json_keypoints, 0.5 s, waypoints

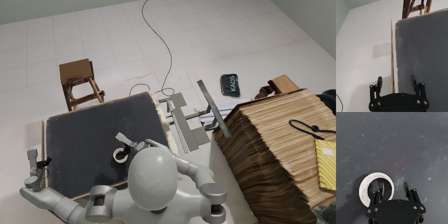R 373 242 59, 31 64 -71, 90 -43 0, 49. L 288 733 86, 72 38 -58, 32 -93 -20, 70. Camera -98 -23 1304, 52 -2 -86, -1 -100 2
{"right": {"points": [336.1, 165.5, 144.0, 342.0, 256.7, 58.9, 403.8, 226.9, 59.0]}, "left": {"points": [201.0, 688.2, 155.3, 302.5, 692.0, 77.3, 273.5, 774.8, 94.9]}}

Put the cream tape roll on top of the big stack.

{"right": {"points": [336.6, 167.3, 123.1, 347.3, 256.4, 38.2, 400.1, 230.9, 38.4]}, "left": {"points": [201.0, 688.1, 155.4, 302.7, 691.4, 77.3, 273.3, 775.2, 95.1]}}
